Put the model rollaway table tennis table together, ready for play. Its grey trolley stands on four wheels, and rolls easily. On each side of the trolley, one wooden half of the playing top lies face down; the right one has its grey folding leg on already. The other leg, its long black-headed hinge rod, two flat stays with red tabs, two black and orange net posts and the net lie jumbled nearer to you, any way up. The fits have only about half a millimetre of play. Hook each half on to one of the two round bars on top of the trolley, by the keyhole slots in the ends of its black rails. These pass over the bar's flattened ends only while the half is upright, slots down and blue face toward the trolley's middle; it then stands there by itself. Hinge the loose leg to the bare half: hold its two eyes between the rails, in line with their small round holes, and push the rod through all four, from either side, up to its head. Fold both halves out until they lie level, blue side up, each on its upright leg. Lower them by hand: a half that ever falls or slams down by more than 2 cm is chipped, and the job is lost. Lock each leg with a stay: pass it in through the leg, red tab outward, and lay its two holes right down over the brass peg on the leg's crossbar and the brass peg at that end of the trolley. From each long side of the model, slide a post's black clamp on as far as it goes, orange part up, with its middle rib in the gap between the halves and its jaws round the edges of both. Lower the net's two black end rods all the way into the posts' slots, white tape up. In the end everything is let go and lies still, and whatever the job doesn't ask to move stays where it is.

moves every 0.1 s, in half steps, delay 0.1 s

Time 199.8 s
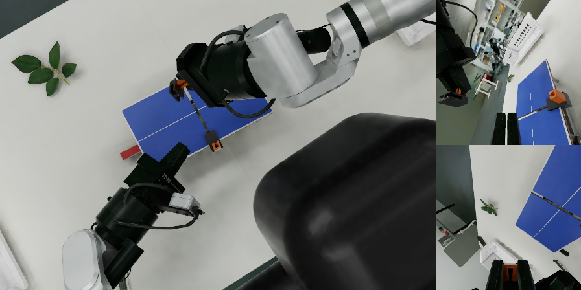C581 R483732317440579514561556444014e578663329 L482748289560508580535587465000e463709188

R491512513519488494490 L507516500497494501500
R491514513519490494490 L507514500497494501500
R490518518526486491490 L510516500497494501500
R492516512520488492490 L511516498497494501500
R491514513518488491490 L511516498499494502500
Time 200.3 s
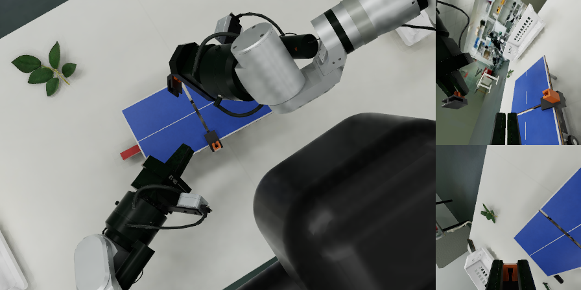C581 R481736321443579523571561464014e572663328 L484752289555510583537586465000e466711187

R490518518522486489490 L514518497499494502500
R491516513520488492490 L511516498
R492518512520488492490 L510514500497496501500
R491522516522486489490 L513516499497494501500
R491518516520488489490 L514514497
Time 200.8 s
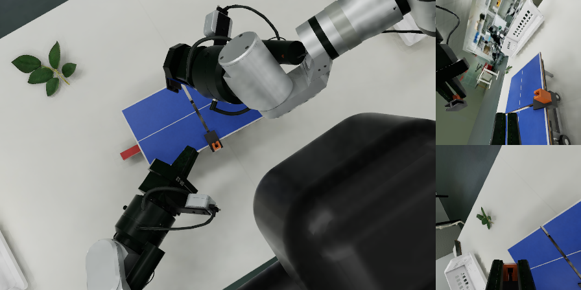C581 R479740324447579531579559484014e567664327 L486756289551512585538586466000e470712186

R490518515520488489490 L514516497497496501500
R491520516522486486490 L513518499496494502500
R491520513521488487490 L513514499
R490520515520488489490 L513512499497496501500
R490522515519486486490 L514516497
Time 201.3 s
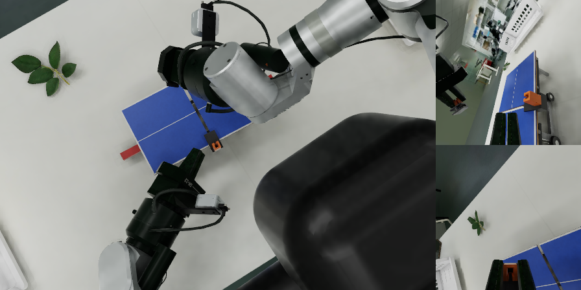C581 R477745328451578539586552503014e560665325 L488760289547514587538586466000e474713185

R493520514519488486490 L517514497497496501500
R491520513518488488490 L514514497
R493524514519488486490 L514514497497496501500
R493522514519488486490 L514516497496496502500
R491522513516488487490 L516516499496496502500
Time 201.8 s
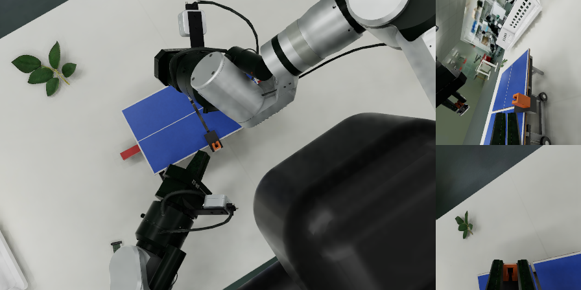C581 R476751332456577547590539520014e553667322 L491764288544517588539585465000e477713184

R490522515516488487490e479520481 L516512499
R491522513516490487490e479522481 L516512499497496501500
R493526510515492486490 L514514497
R492526512515490486490 L517514497497496501500e502500497
R494524513513490487490 L516514499e499500497
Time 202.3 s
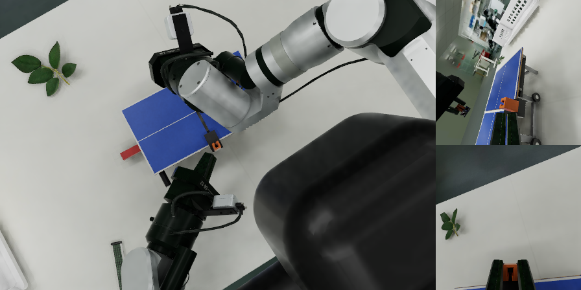C581 R474757335461575554591524533014e547671317 L494767288540519590539585464000e480714183

R495524511512492489490 L517514497496500502500
R495524507511492488490 L513512499496498502500
R497524505510492490490 L514508500
R497518505508494491490 L513506499497498501500
R497516505507496493490 L511508498
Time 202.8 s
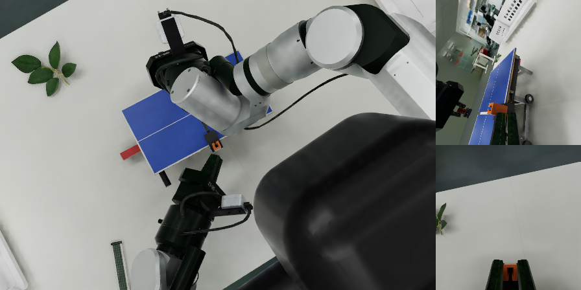C581 R473762338464573558590511542014e542674312 L497770287538522590539584463000e481714183

R495516504506496495490 L513506499
R498518503505496493490 L513508499497498501500
R499516502505496493490 L510506500
R499512502506496495490 L512504501
R499510502503498495490 L509504501
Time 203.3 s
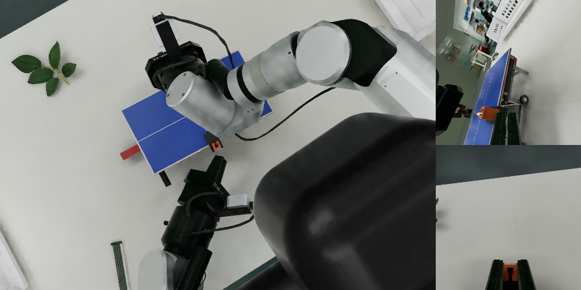C581 R472766339466572561589504545014e540677308 L499772287537524590539584462000e483714183

R498508499 L507506500499500502500e493500500
R501508496501498498490 L507506500e491498499
R502508494 L510506500497500501500
R502508497504498498490 L507506500
R501506496 L507504500
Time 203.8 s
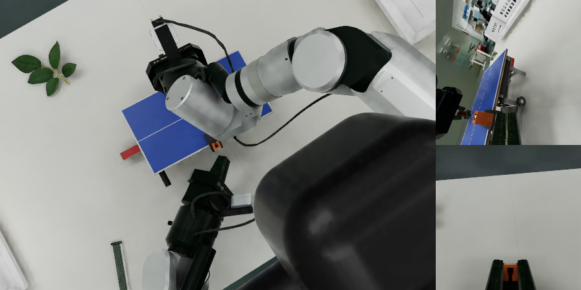C581 R472768339467572562589501546014e539678307 L501773287536525590539584461000e483714183

R501504496 L505502503500498500500
R502502497 L503500507
R502500497 L499502509
R502500497 L498502506e488500504
L498498506e485498504
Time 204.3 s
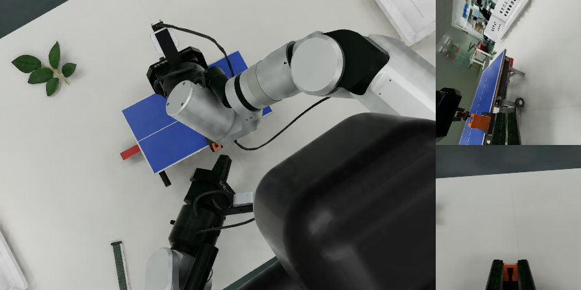C581 R473768338467571562589500546014e539679306 L501774288535525590539583461000e484714184

L498502503
L495500507
L495500507
L498500506
L497500505
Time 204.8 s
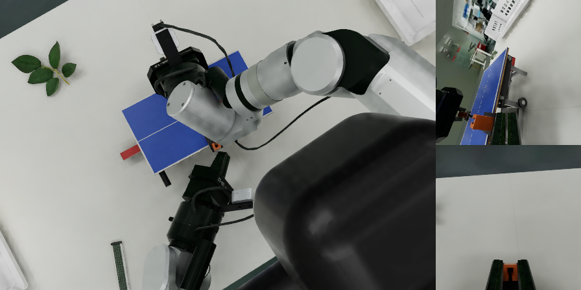C581 R473768338467571562589500546014e539679306 L501774289535525590539584461000e482715185

L498500503
hold
hold
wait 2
R501500498
R503500495
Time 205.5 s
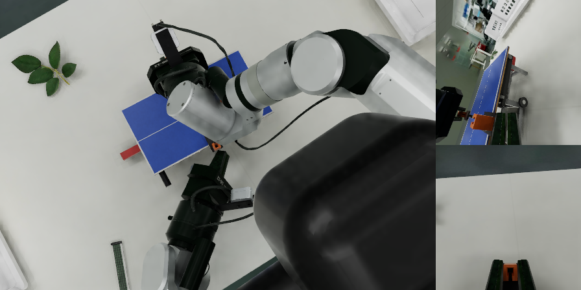C581 R473768338467571562589500546014e539679306 L500774290535525590539584461000e481715186

R503500492
R503500492
R505500493
R505500493
R503500495
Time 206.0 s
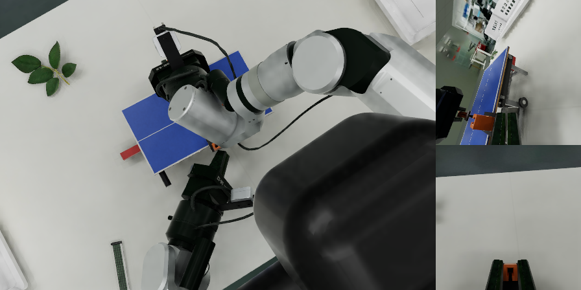C581 R474768336467571562589500546014e539679307 L500774290535525590539584461000e481715186

R502500494
R502500497
hold
R501502498
hold
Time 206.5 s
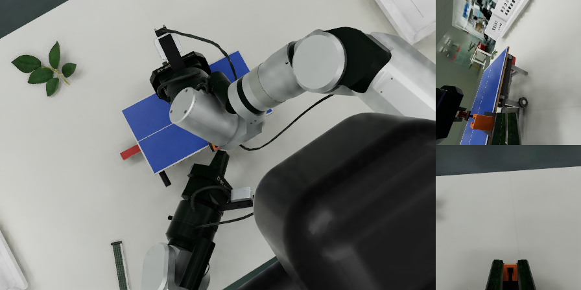C581 R474768335467571562589500546014e539679307 L500774290535525590539584461000e481715186

R502502497
R502502497
R502500497
hold
hold
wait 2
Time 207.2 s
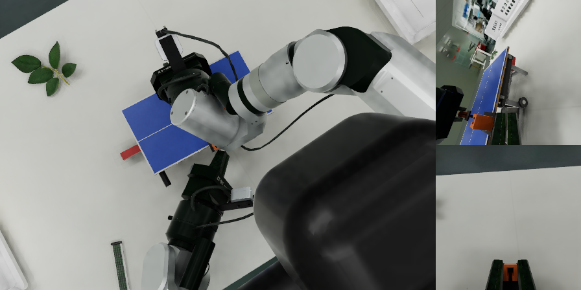C581 R474768335467571562589500546014e539679307 L500774290535525590539584461000e481715186

R501500496
R503500492
R503500492
R503500495
R503500495
R505500493
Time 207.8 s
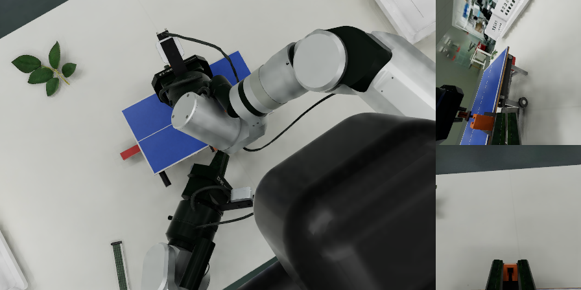C581 R475768333467571562589500546014e540679307 L500774290535525590539584461000e481715186

R503500492
R502500494e509508501
R503500495e511508502
R505502493
R503502492
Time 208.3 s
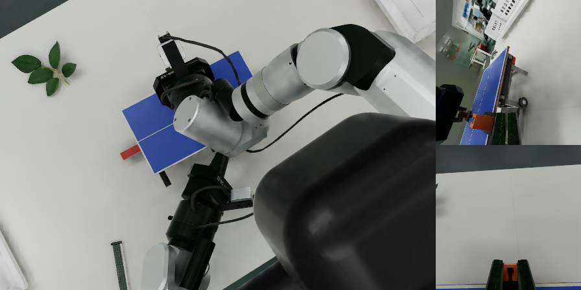C581 R476768332467571563588500547014e541680308 L500774290535525590539584461000e481715186

R504502491
R503502492
R503502492
R505500493
R503502495
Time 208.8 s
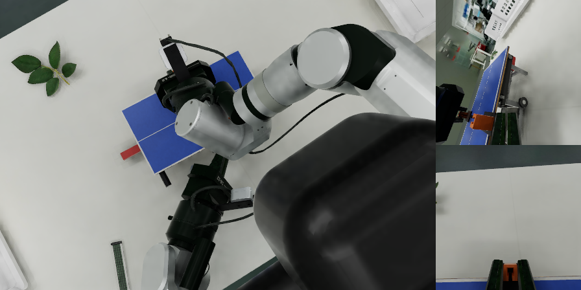C581 R477768331467571563589500546014e541680308 L500774290535525590539584461000e481715186

hold
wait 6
R499500497500500500514
R500500500500500500514
R500500500500500500511
R499498504
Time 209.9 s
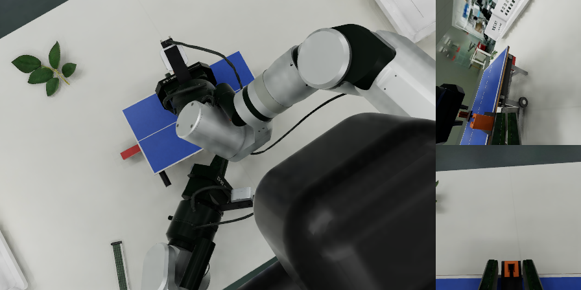C581 R477768330467571562589500547025e541680308 L500774290535525590539584461000e481715186

R499498504
R499498504
R501486503 L502492497
R501474503 L506484492
R498478503 L506488492
R497478501 L507488490
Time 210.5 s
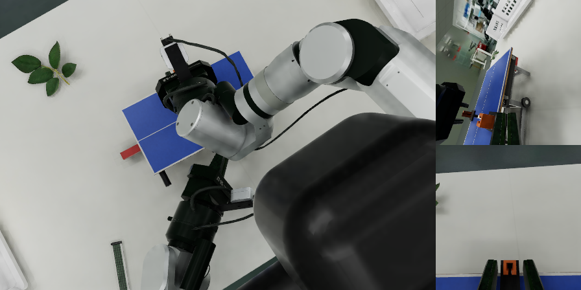C581 R477766330467571562589500546026e542678309 L500772289535525590539584462000e481714184

R500474500 L508484488
R498470503 L511484488
R498476503 L510488490
R497478501 L507490493
R499486502 L506494495
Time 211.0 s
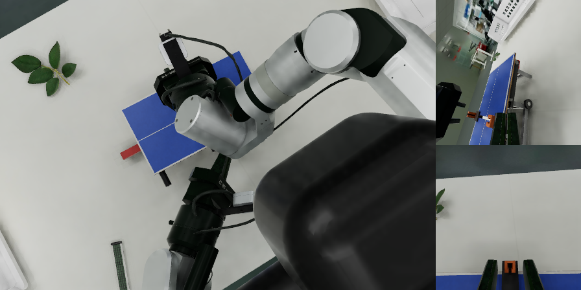C581 R477760330467571562589500546026e542674312 L501768287535525590539584462000e480713180

R499494502 L505498496
L505502496
L504502498
L504502498
L504502498
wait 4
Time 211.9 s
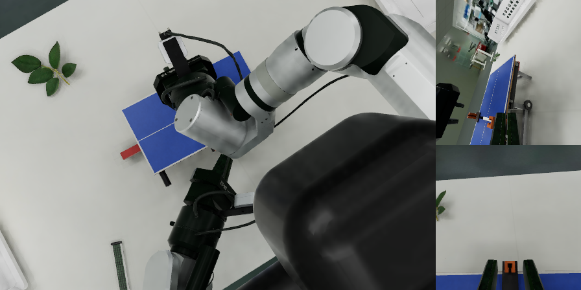C581 R477759331467571563589500546026e542674312 L502767287535525590539584461000e478712179

L486496495e493496493
L452478482500496500500e472484474
L412454466501492503500e445468450
L393430454502492504500e426448435
L401408449e419432430
L423398450502502501500e420422436
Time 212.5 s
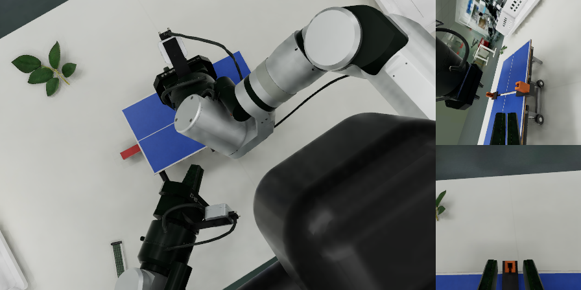C581 R477759331467571563589500546026e542674312 L485757279531525592540584463000e468705170

L450400456500506500500e429420449
L475418466498506499500e443430463
L492446480e466454479
L498478492e486482493
L498494499
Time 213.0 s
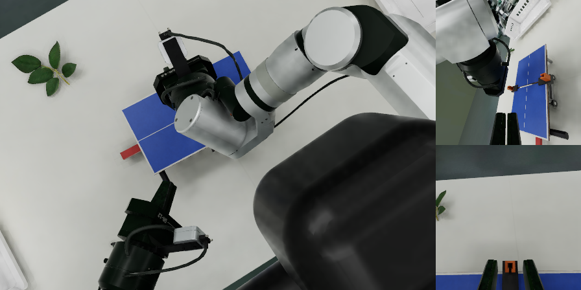C581 R477759331467571563589500546026e542674312 L477738271534525591540583462000e454690159

hold
hold
hold
L496500502498500499500e495498504
L484506509496494495500e493500507
L470514516490484490500e490502510
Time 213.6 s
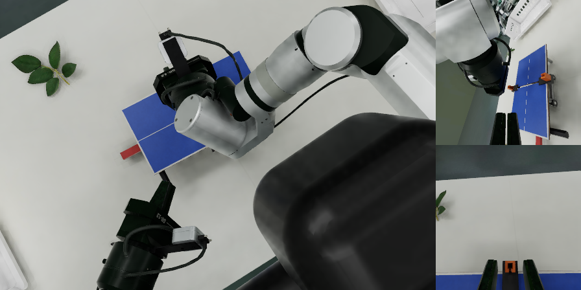C581 R477759331467571563589500546026e542674312 L476738271533526591541583461000e453689160

L458524519484476484500e488502514
L449532521479472481500e485504519
L442544518473466476500e481504524
L437552515469460474500e479504527
L437562508464458471500e480502530
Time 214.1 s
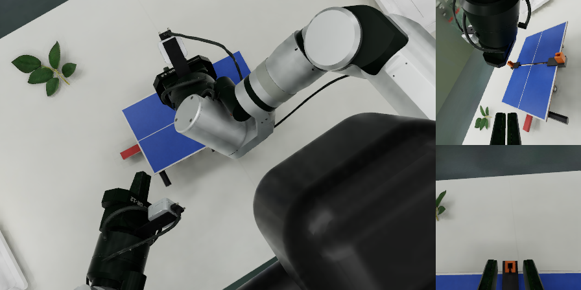C581 R477759331467571563589500546026e542674312 L463746276515539591565566461000e450689164

L437570496460456470500e475500534
L442576482455456470500e475500534
L451576469453456470500e476498535
L460574456450456473500e476496535
L470568445449456475500e476496535
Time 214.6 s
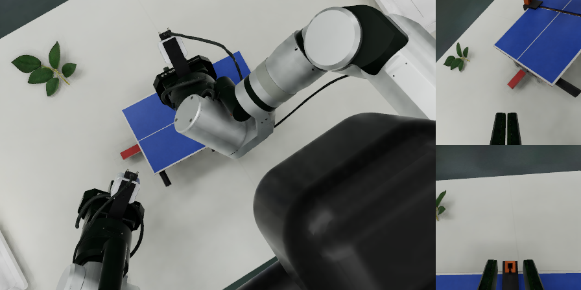C581 R477759331467571563589500546026e542674312 L448765271496571570592530475000e444689172

L481560436449458475500e479494534
L490548430450462478500e480492532
L495536426452466482500e481492531
L501524428454470486500e482492529
L503514432457474488500e485492526
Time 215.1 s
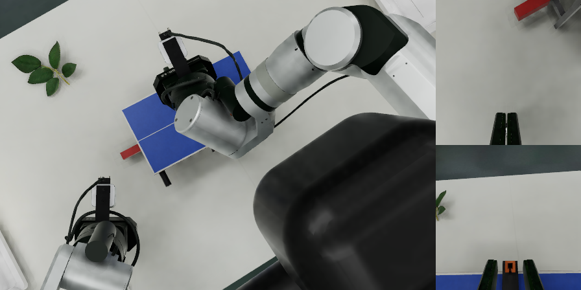C581 R477759331467571563589500546026e542674312 L445779252495596528600504504000e439688180

L505506443464478490500e487492523
L504500452471482492500e490492518
L505498465479488495500e492494512
L502498479488494497500e495496507
L500498493e498500503
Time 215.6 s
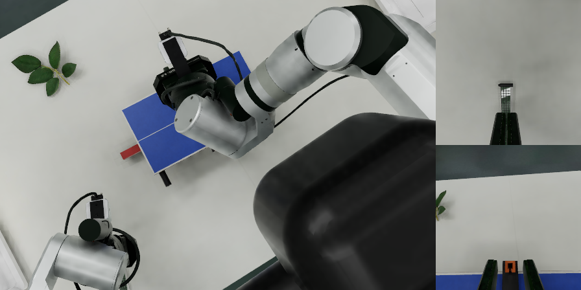C581 R477759331467571563589500546026e542674312 L446780239500600501598500519000e436686184

hold
hold
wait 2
L499508502499500502536
L500516500499500502536
L502526501500500500527
